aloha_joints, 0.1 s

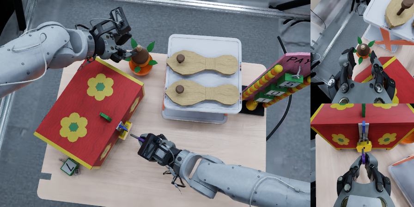R joints -29 -49 -19 -105 -37 13 -5, 308 54 108, 35 83 -42, 92 -39 0, 9. L joints -6 -58 35 -62 4 -28 0, 590 124 196, 39 -66 -64, -86 -50 0, 43. Camera 230 0 943, 24 3 -97, 12 -99 0
[-0.113, -1.013, 0.612, -1.085, 0.067, -0.496, 0.003, 0.36, -0.507, -0.850, -0.338, -1.828, -0.650, 0.230, -0.082, 0.07]

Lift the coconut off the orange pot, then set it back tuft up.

[-0.113, -1.013, 0.612, -1.085, 0.067, -0.496, 0.003, 0.36, -0.487, -0.815, -0.346, -1.867, -0.647, 0.227, -0.052, 0.00]
